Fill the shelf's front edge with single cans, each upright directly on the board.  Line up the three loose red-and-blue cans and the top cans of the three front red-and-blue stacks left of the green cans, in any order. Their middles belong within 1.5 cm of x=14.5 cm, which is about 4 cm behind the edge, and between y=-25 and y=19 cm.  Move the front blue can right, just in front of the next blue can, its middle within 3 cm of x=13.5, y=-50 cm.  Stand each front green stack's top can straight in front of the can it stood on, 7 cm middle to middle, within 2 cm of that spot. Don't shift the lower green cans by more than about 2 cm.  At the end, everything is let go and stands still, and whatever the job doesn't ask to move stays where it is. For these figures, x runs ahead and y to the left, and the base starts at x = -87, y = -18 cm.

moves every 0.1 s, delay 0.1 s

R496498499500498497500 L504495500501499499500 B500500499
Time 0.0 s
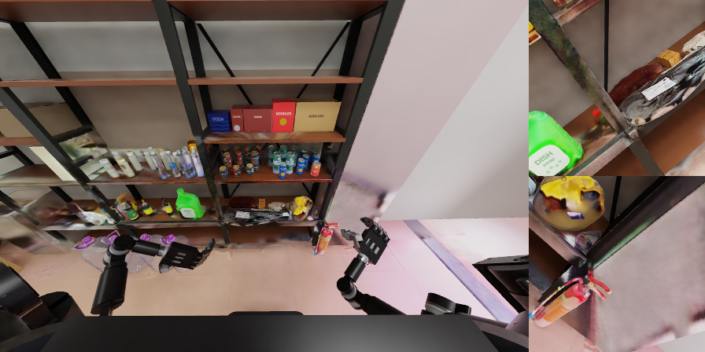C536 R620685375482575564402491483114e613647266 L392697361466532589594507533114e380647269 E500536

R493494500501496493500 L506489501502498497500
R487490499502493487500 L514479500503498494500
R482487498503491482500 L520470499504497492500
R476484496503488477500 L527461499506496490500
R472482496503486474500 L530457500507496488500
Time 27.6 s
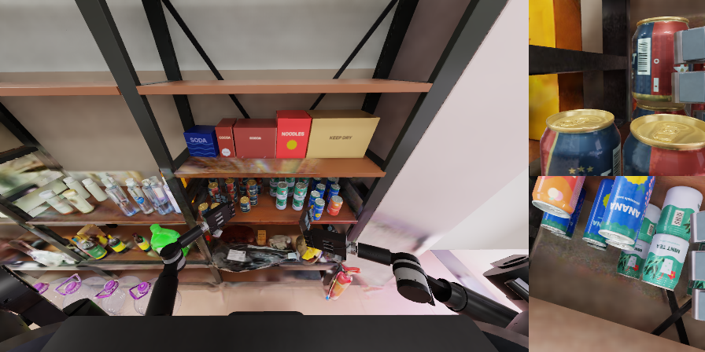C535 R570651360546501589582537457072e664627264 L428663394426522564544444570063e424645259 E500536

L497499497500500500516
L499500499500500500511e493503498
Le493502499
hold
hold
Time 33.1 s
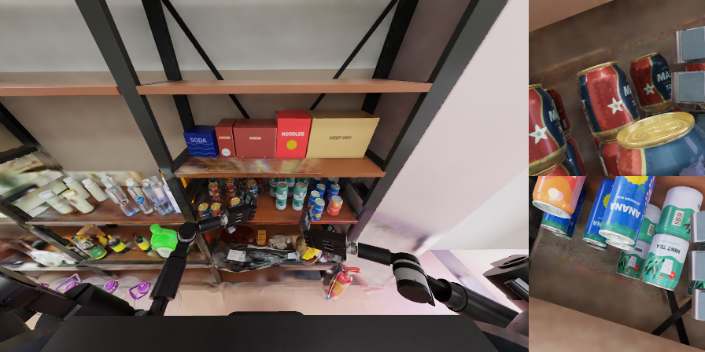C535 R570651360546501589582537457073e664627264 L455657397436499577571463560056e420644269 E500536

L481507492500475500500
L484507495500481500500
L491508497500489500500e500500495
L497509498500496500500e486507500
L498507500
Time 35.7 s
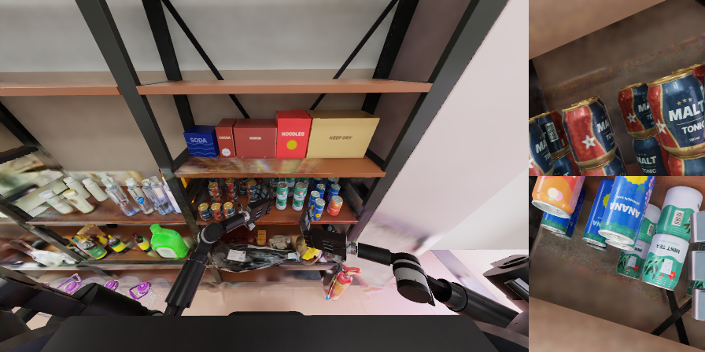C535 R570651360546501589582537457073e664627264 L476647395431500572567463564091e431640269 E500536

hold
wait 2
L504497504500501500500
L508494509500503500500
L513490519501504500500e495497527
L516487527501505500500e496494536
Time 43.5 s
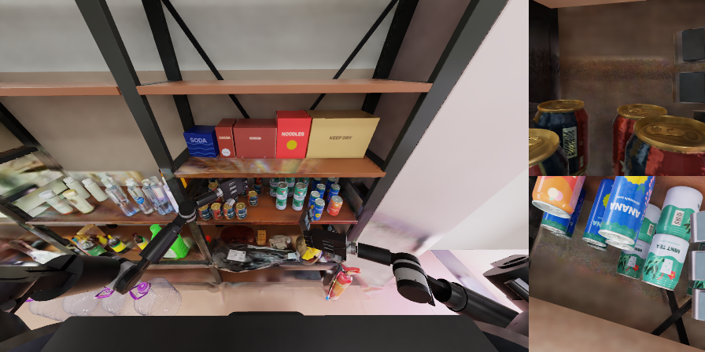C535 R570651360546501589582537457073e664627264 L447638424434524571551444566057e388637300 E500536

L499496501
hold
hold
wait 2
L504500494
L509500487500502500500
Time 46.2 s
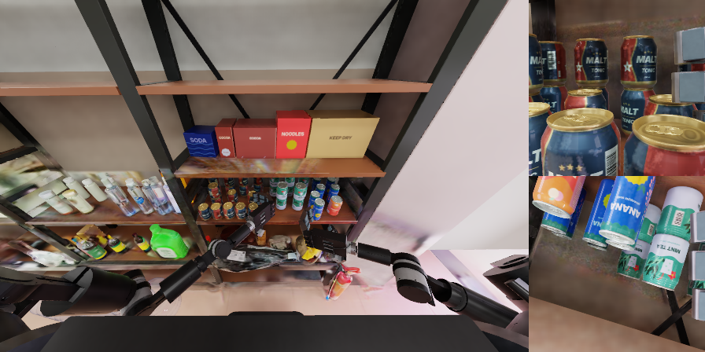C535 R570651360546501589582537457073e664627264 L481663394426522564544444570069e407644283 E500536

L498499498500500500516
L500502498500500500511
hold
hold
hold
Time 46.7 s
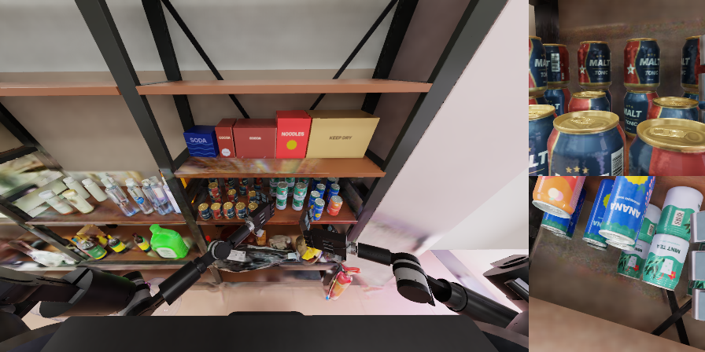C535 R570651360546501589582537457073e664627264 L480662393426522564544444570085e407644281 E500536

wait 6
L500493498500499500500
L500486495500498500500
L496478491499496501500
L491472488498494502500
L480473490498496503500
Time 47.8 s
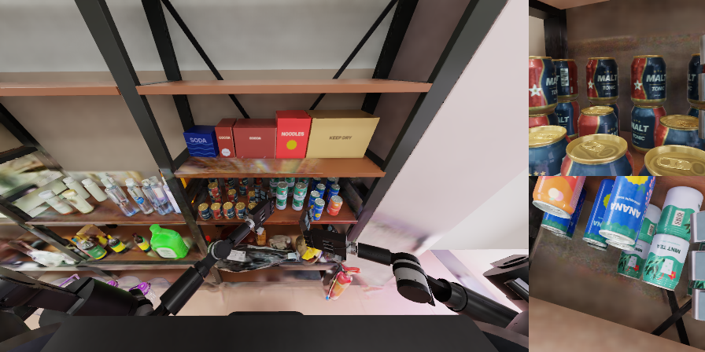C535 R570651360546501589582537457073e664627264 L478653391422521559541445573085e416644271 E500536

L471473492498498503500
L457479503498500504506
L449483513499502504506
L444487522500503504500
L445492526500503504500
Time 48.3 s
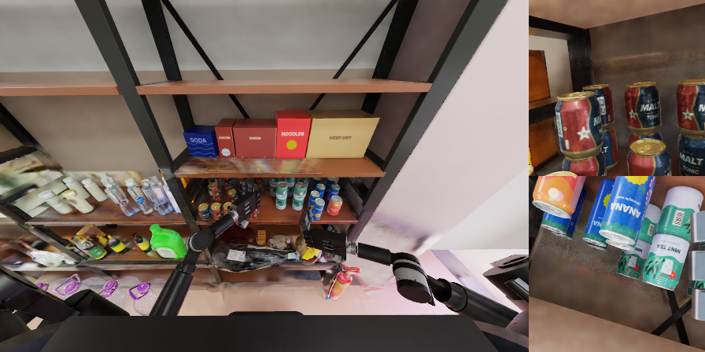C535 R570651360546501589582537457073e664627264 L458643393421517559545450574091e419644264 E500536

L450495526500502503500
L456497525500503502500
L468498519
L478499513500501501500e487499512
L490500506e498499505
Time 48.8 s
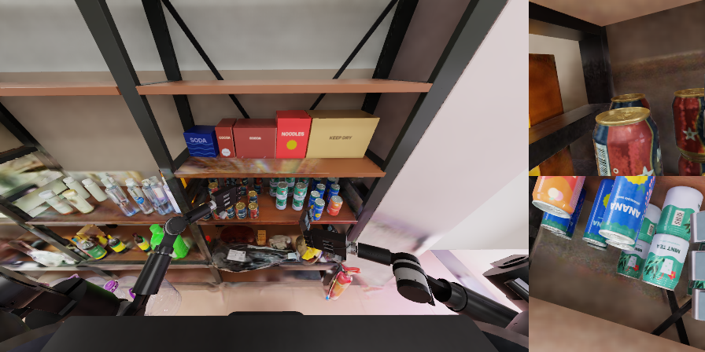C535 R570651360546501589582537457073e664627264 L435641405423513562550452572091e400647277 E500536

L498500502
hold
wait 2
L495500503
L489499506500501501500
L483499511
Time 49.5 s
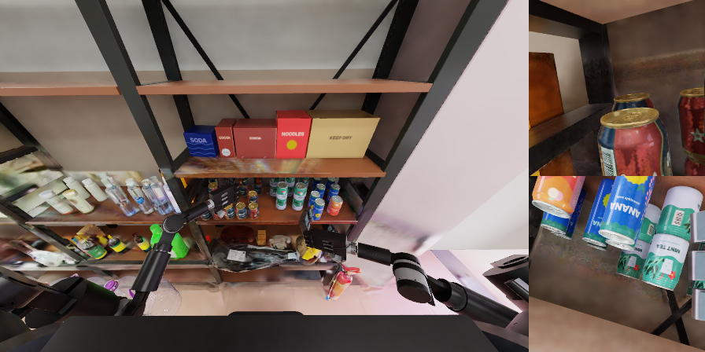C535 R570651360546501589582537457073e664627264 L432641407423513563550452572091e398647279 E500536

L478499515500502501500
L483500514
L489501512500501500500
L496501508500501500483
L501501504500501500483
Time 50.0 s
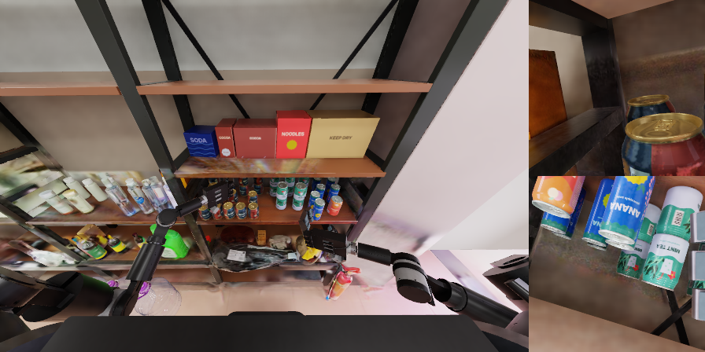C535 R570651360546501589582537457073e664627264 L424641413424512564553453571082e390645285 E500536

L501501502500500500485
L501501501500500500482
L500497500
L500493500
L500486500
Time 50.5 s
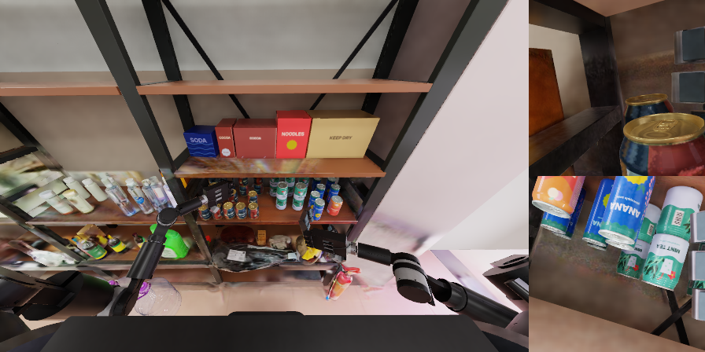C535 R570651360546501589582537457073e664627264 L425641414425513565553454571056e390645287 E500536

L500480501
L500487501e506498505
L500496500e506500501
hold
hold
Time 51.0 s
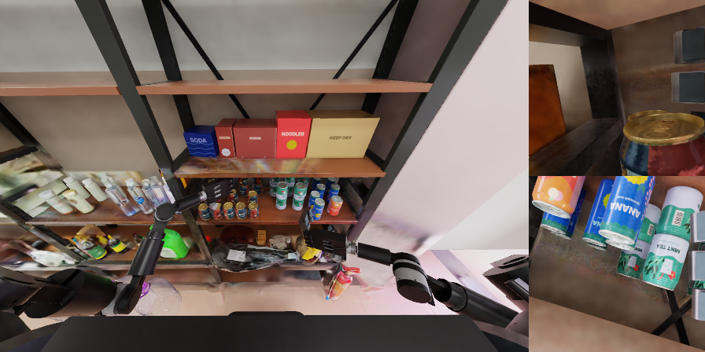C535 R570651360546501589582537457073e664627264 L425635414425513565553454571056e392644288 E500536

hold
hold
L507500495
L515500490
L527499485
L537499480
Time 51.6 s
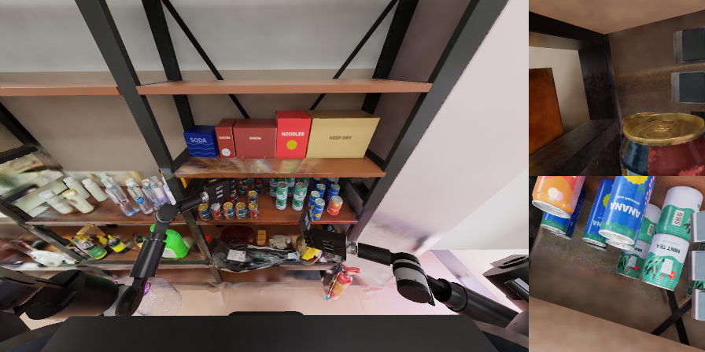C535 R570651360546501589582537457073e664627264 L431634411425512565553453571056e398645285 E500536

L544498477
L547496476500501500500
L552495474
L555495474500501500500
L558496474
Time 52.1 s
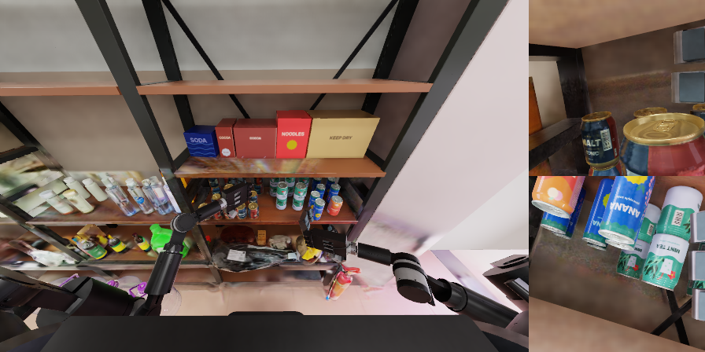C535 R570651360546501589582537457073e664627264 L454633399426513566554453570056e414644276 E500536

L559495474e547486472
L560497475500501500500
L560499478
L557508483
L553515488e516489496
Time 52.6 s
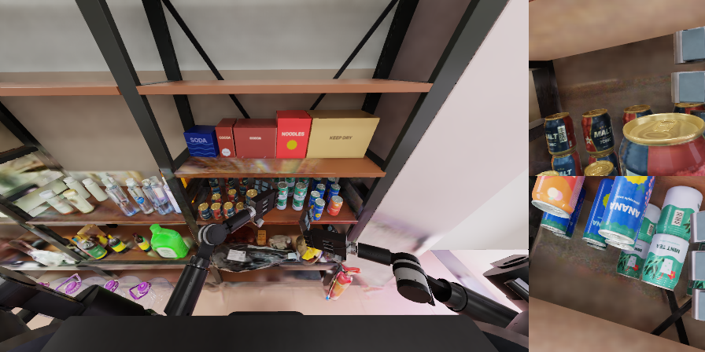C535 R570651360546501589582537457073e664627264 L486632386427512567555453569056e435637265 E500536

L540527498e502497510
L528534507
L512539516
L501541522500498501500
L494534522
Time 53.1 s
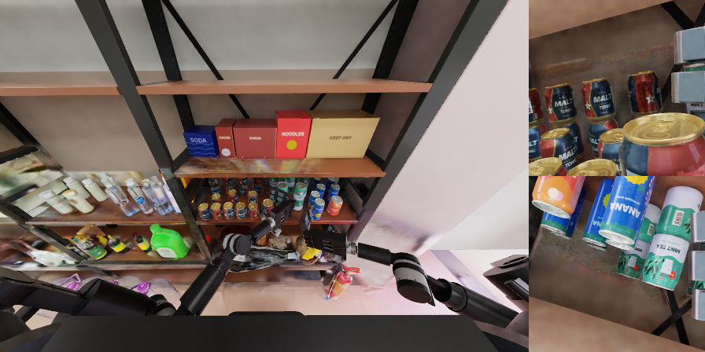C535 R570651360546501589582537457073e664627264 L502650388426513566555454570056e436636270 E500536

L492528518500498500500
L494518512
L496515506
L498511503
L499507501
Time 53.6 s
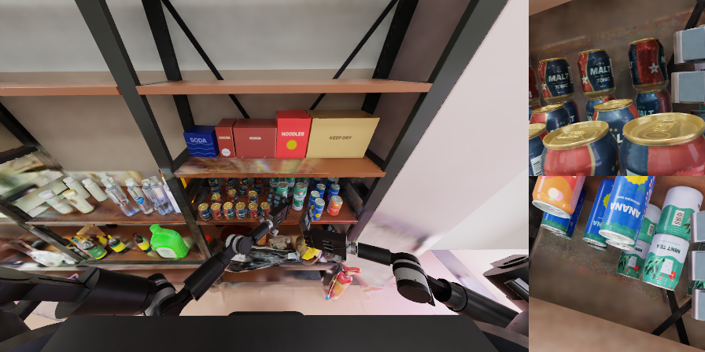C535 R570651360546501589582537457073e664627264 L500663394425513564553454571056e430637280 E500536

L498503498500500500518
L497499496500500500518
L497500497500500500516
L499501499500500500511
hold
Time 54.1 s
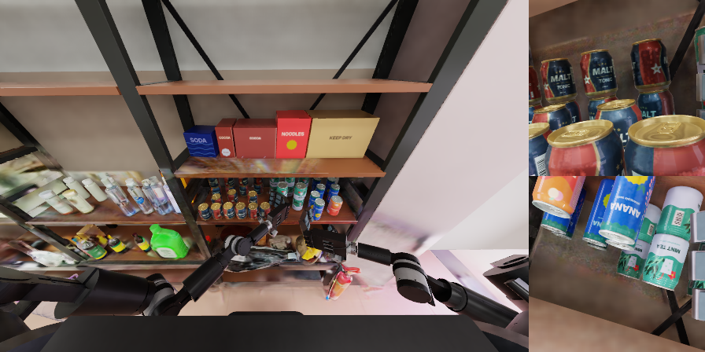C535 R570651360546501589582537457073e664627264 L499662394425512565553453571085e429637280 E500536

hold
hold
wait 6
L501496497500502500500
L503491493500504500500
L503485488500507500500
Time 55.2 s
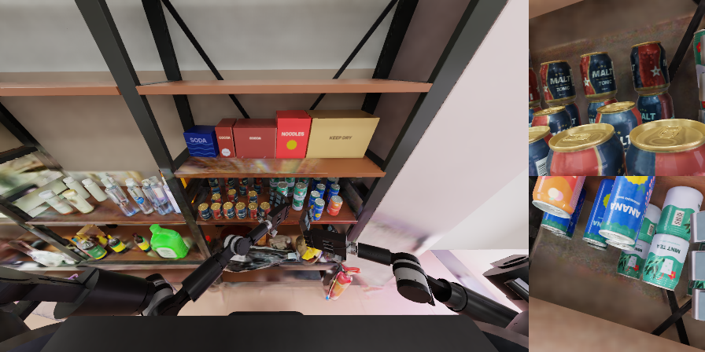C535 R570651360546501589582537457073e664627264 L499660393426512567555453569086e426639280 E500536

L502481484500509500500
R497498503501500501520 L494481480500509500500
R495495505501500501520 L487483478500509500500
R483494513501498501505 L473490473500506501500
R473495521501498502500 L462496469499503501500
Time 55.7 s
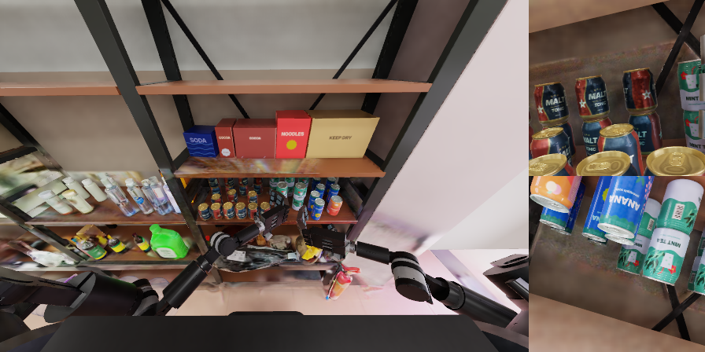C535 R567649363545500589582538458092e659630268 L494650381438511577565453559086e412644274 E500536

R462492528502499504500 L455503467499500500500
R456491533502499505500 L452509467
R454491535502499505500 L451511470500498500500
R455491537503500505500e446519525 L449514473500497501500e458501463
R460492535502501504500e451514522 L456515478e459498472
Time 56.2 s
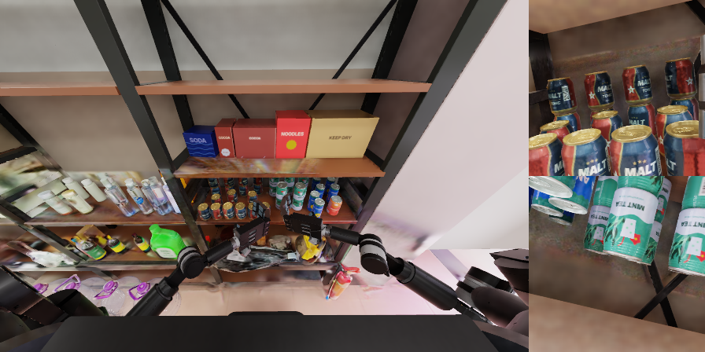C535 R545645381544498590580546462092e641639282 L468654365436511576564453561086e390648259 E500536

R466494530501501504500 L464516481
R477493524502500503500 L475512487
R485495518501500502500 L484508492
R493498508 L492504496
R499500502 L498502499
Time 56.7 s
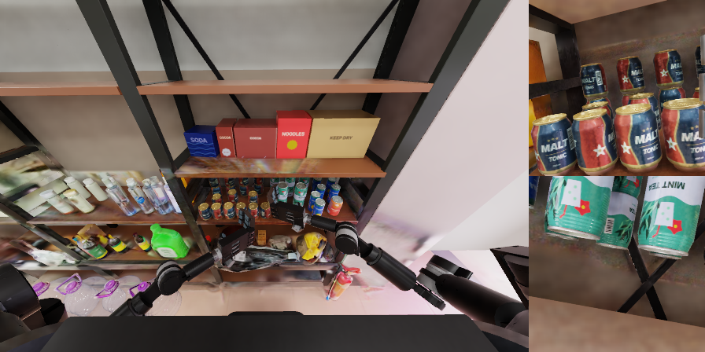C535 R534643393545499589577550461092e627641290 L456659359435512575564454562086e375646253 E500536

L501500500
hold
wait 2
R496499505501500501500
R492498511
R489496522501500502500
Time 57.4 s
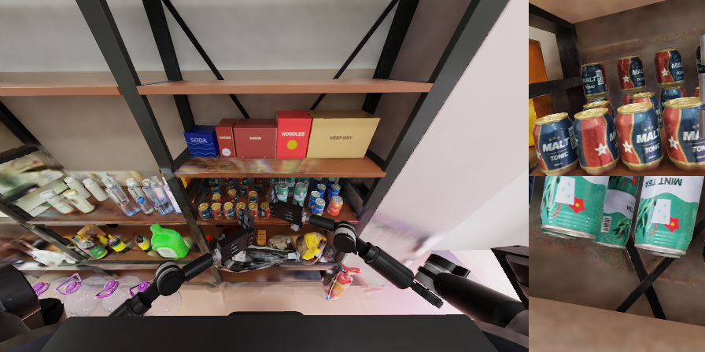C535 R533643394545499589577551462092e625640292 L456659359435512575564454562086e375646253 E500536

R488495530501500503500
R493494532501502504500
R498494532501504503500
R499496526501505502500e482497509
R500498520501504501500e484499505
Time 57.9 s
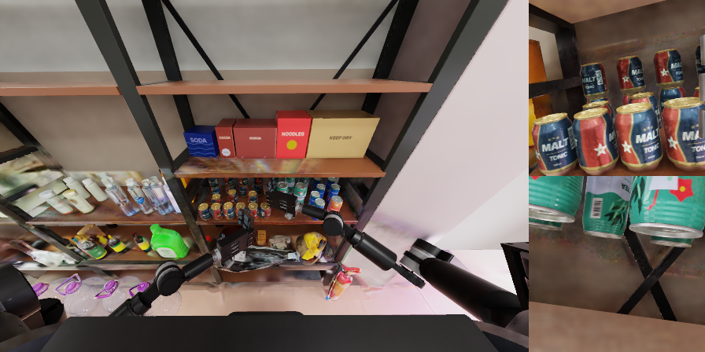C535 R530640411549499587573555460092e619636302 L456659359435512575564454562086e375646252 E500536

R497500510500502501482
R497501503499500501482
R498500501500500500486
R499500501500500500483
R499497500
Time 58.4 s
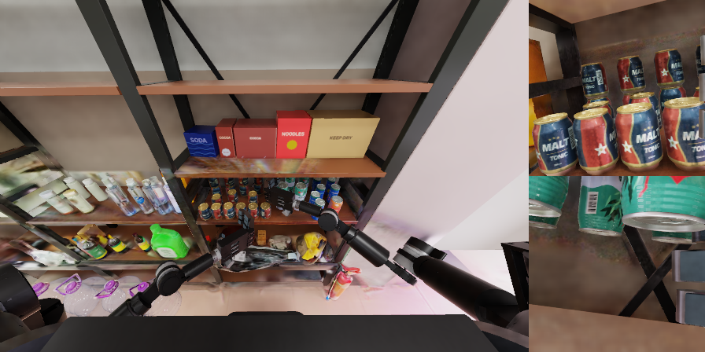C535 R529641413551500586572556458057e615636304 L456659359435512575564454562086e375646253 E500536

R500494500
R500487500
R500480500
R500486500
R501496500
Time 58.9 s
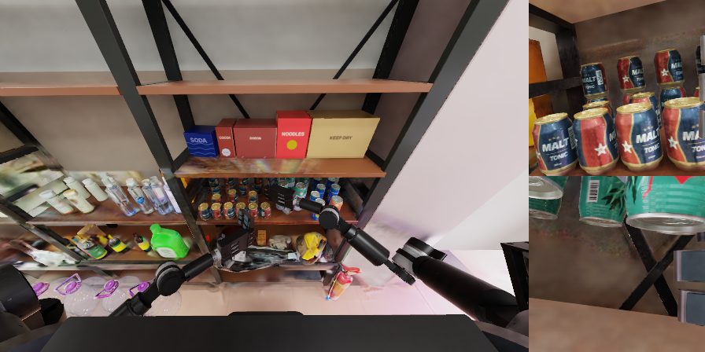C535 R529635413550500586572556458057e614636304 L456659359435512575564454562086e375646252 E500536

hold
hold
hold
R501498493501497500500
R502498486500494500500
R504498475499489500500
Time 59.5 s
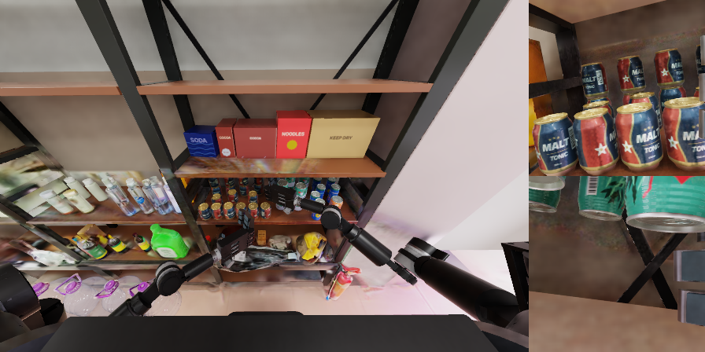C535 R528635411547500588573556461057e618635304 L456659359435512575564454562086e375646253 E500536

R505497466500485499500
R506504466500485500500
R505511469499485500500
R505525479498485500500
R504535488498484501500
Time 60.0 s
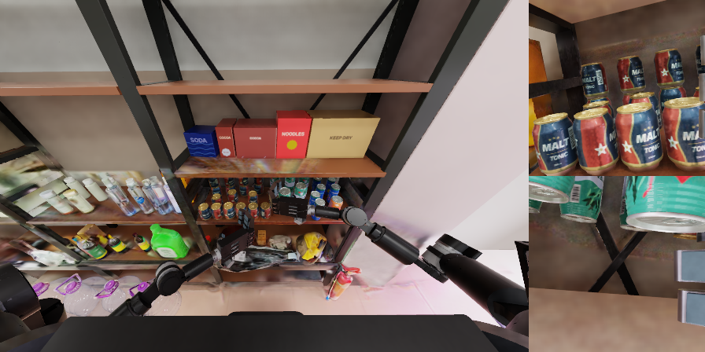C535 R530637395522498598582555483057e635631304 L456659359435512575564454562086e375646253 E500536

R502541498497485501500
R499543503498486501500
R495534505499489500500
R492526507499493501500
R493517504500496501500
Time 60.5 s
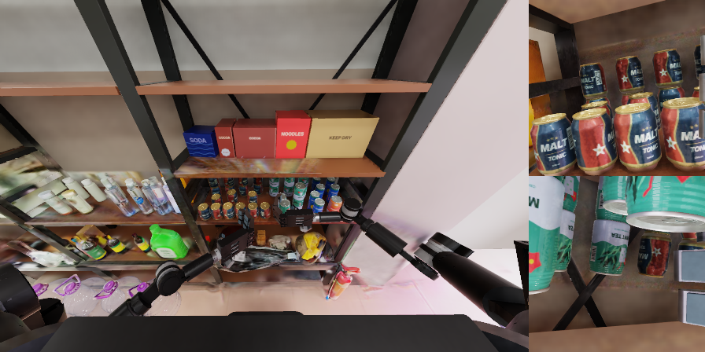C535 R531658396497498600583555503057e630631306 L456659359435512575564454562086e375646252 E500536

R496514500
R499510500
R499508500
R501504500499500500518
R503500500499500500518
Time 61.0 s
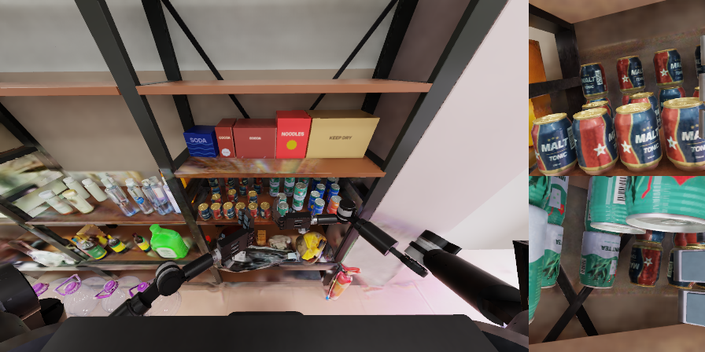C535 R530663397496499600583556504070e625631308 L456659359435512575564454562086e375646253 E500536

R502499500500500500511
R501500500500500500507
hold
hold
hold
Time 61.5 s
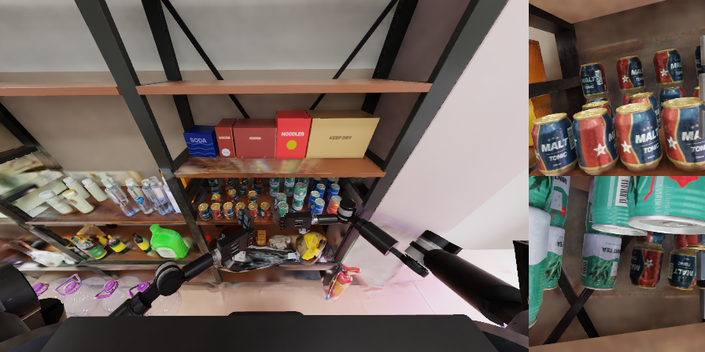C535 R530663397496499600583555504080e626631307 L456659359435512575564454562086e375646253 E500536

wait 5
R501498495499501500500
R502496490498502500500
R503494487498504500500
R503493485498505500500
R503489481497508500500
R504485478496512500500
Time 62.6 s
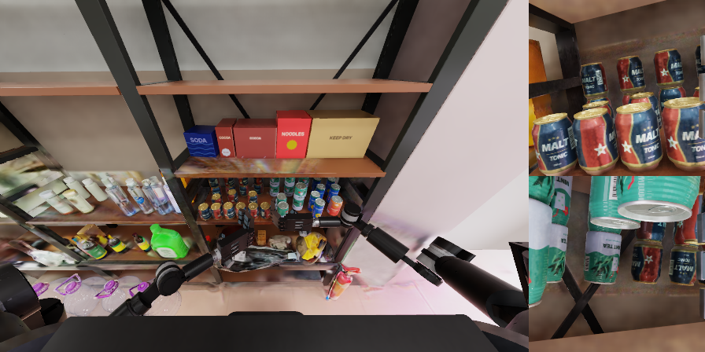C535 R531659390503504600583556496080e633633302 L456659359435512575564454562086e375646253 E500536

R511482487496514500500
R516478496496514501500
R526475513496515502512
R536475527496517502512
R533479531497518501500
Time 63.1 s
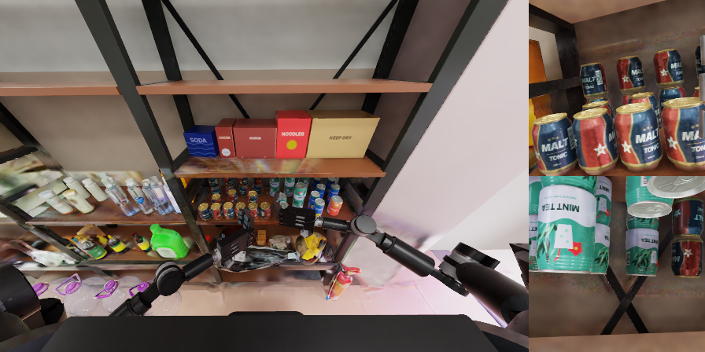C535 R539648388528516595576556468091e643632296 L456659359435512575564454562086e375646253 E500536

R527483531498518501500e490506500
R518487524500513501500e483512496
R512492517501509500500
R505497508500504500500
hold
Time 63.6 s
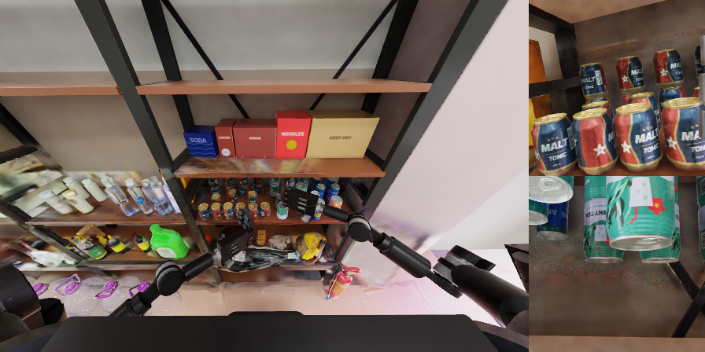C535 R550641401550521584564556448092e640634295 L456659359435512575564454562086e375646253 E500536

hold
hold
hold
R503500505499502501500
R505499509499505501500
R509498516499506501500
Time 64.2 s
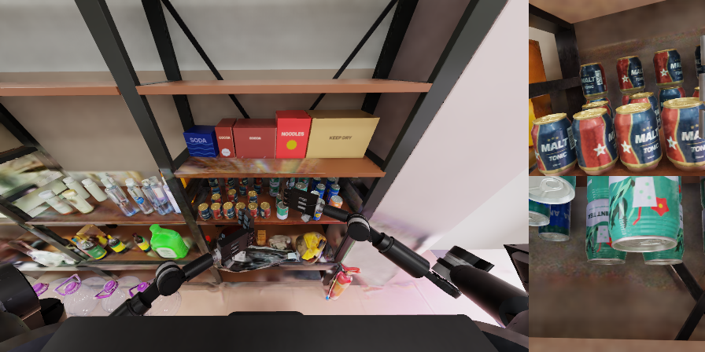C535 R551642402552522583563556446092e638634295 L456659359435512575564454562086e375646253 E500536

R511498521499507501500
R508499519499505501500
R503499515499503501500
R500499510499502501482e490501504
R497499504500500500482
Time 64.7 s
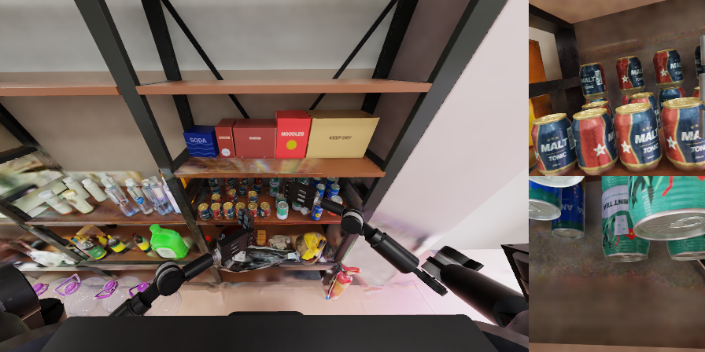C535 R555641411559524577557556440081e632636297 L456659359435512575564454562086e375646253 E500536

R498501501500500500486
R499500501500500500483
R499497500
R500494500
R501487501
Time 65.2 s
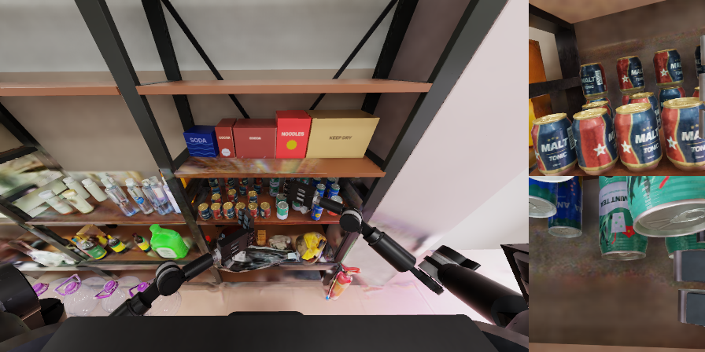C535 R554641411559524577557555439056e631636298 L456659359435512575564454562086e375646253 E500536

R500480500
R500487500
R500497501
hold
hold
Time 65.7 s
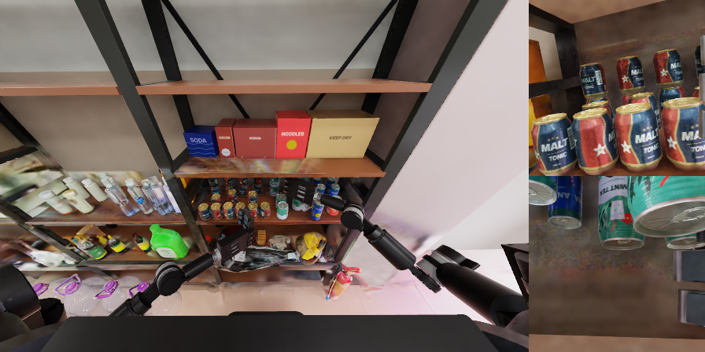C535 R554636411558525577557555439056e630636298 L456659359435512575564454562086e375646252 E500536

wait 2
R500497491
R498496481
R497496468500499500500
R497497458500497499500
R498507463501494499500
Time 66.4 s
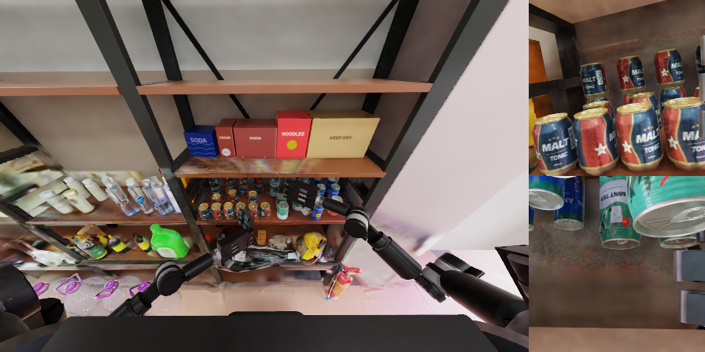C535 R553634401557525578558555440056e632637293 L456659359435512575564454562086e375646253 E500536

R499516470500492500500
R504532481499488500500
R503538490500486499500
R508531497498492501500e529479507
R512530503497494502500e510494498
